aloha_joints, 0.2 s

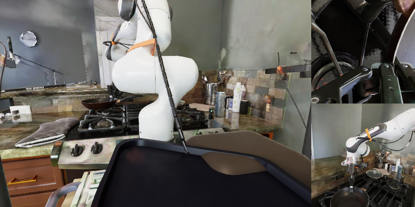R joints -10 26 21 -100 15 106 -43, 549 180 111, -37 34 -86, -62 60 51, 4. Camera -488 90 295, 96 -18 -20, -18 -98 -2
[-0.177, 0.454, 0.375, -1.741, 0.270, 1.857, -0.757, 0.04]

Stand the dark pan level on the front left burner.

[-0.186, 0.366, 0.413, -1.859, 0.213, 1.821, -0.923, 0.00]
